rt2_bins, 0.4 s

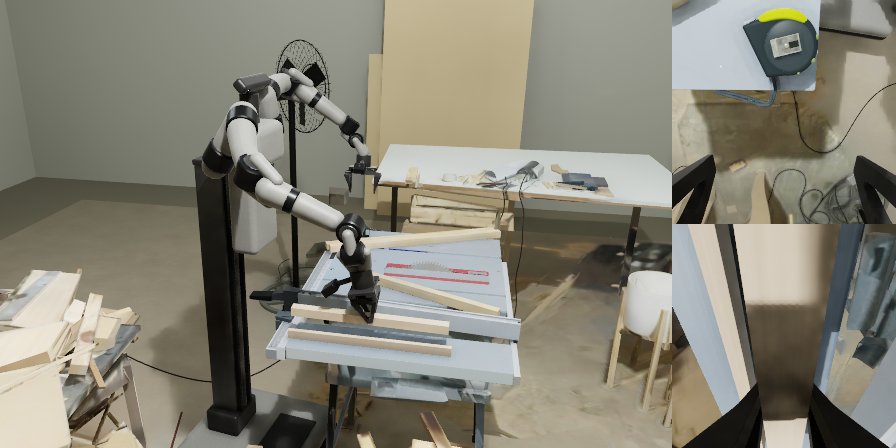R 487 -328 64, 21 2 -98, -13 99 -1, 26. L 208 453 154, 3 -17 -99, -99 -15 0, 89. Camera 886 -1646 819, -33 88 -34, 94 35 0

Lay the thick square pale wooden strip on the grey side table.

0 127 128 107 128 128 128 255 128 128 128 128 128 128 0
